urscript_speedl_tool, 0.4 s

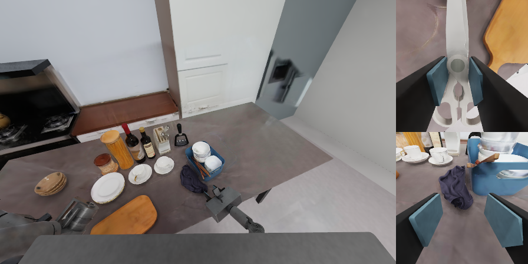R 57 709 326, -49 50 71, 82 0 57, 55. L -619 672 151, 9 98 20, 92 0 -39, 26. Base. Camera 798, -1 66 75, 100 1 0

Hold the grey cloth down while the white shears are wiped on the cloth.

speedl(in_tool([0.000, 0.000, 0.000, 0.00, 0.00, 0.00]), a=5) # right
rq_move(83) # right
speedl(in_tool([-0.009, 0.001, 0.036, 0.00, -0.01, 0.00]), a=5) # left
rq_move(255) # left
set_base([0.000, 0.000, 0.000])
